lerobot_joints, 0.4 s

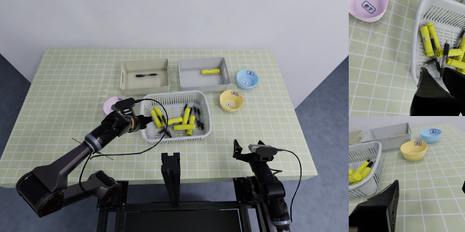R joints 6 -2 1 -2 30 13, 159 -276 120, 92 6 -39, 0 -99 -15, 100. L joints -38 61 -46 14 51 -57, 232 170 164, 44 -10 -89, 18 -96 20, 27. Camera -138 14 894, 48 2 -87, 0 -100 -2
{"right_j1.pos": 6.0, "right_j2.pos": -1.7, "right_j3.pos": 0.6, "right_j4.pos": -1.9, "right_j5.pos": 29.6, "right_j6.pos": 13.1, "right_grip.pos": 100, "left_j1.pos": -38.4, "left_j2.pos": 60.9, "left_j3.pos": -46.4, "left_j4.pos": 14.1, "left_j5.pos": 50.7, "left_j6.pos": -57.1, "left_grip.pos": 27}

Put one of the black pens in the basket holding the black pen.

{"right_j1.pos": 6.0, "right_j2.pos": -1.7, "right_j3.pos": 0.6, "right_j4.pos": -1.9, "right_j5.pos": 29.6, "right_j6.pos": 13.2, "right_grip.pos": 100, "left_j1.pos": -50.1, "left_j2.pos": 80.4, "left_j3.pos": -61.4, "left_j4.pos": 19.6, "left_j5.pos": 59.8, "left_j6.pos": -76.7, "left_grip.pos": 27}
